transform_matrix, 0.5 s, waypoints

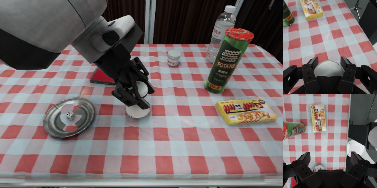R 321 -253 303, -5 -2 -100, -100 -2 5, 85. L 369 -47 79, -19 -62 -76, -96 29 0, 50. Camera 90 -23 377, 69 -2 -72, -2 -100 2
right matrix: 0.020 -0.998 -0.052 0.321 -1.000 -0.019 -0.019 -0.253 0.018 0.053 -0.998 0.303; gripper: 0.085
left matrix: -0.215 -0.958 -0.188 0.369 -0.727 0.286 -0.624 -0.047 0.652 0.002 -0.759 0.079; gripper: 0.050

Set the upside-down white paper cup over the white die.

left matrix: -0.216 -0.959 -0.185 0.363 -0.737 0.284 -0.613 -0.034 0.640 0.004 -0.768 0.098
